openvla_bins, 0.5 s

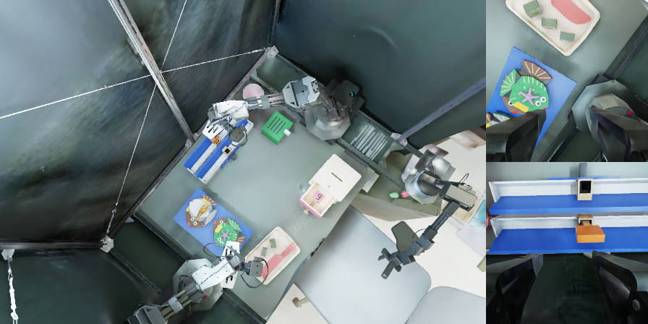R -101 -141 1375, -4 18 98, -64 75 -16, 55. L -51 365 1229, 1 23 97, -13 97 -22, 52. Camera 1511, -1 -22 -97

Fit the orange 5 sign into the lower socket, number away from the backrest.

120 120 133 122 135 126 235 128 128 128 128 128 128 219
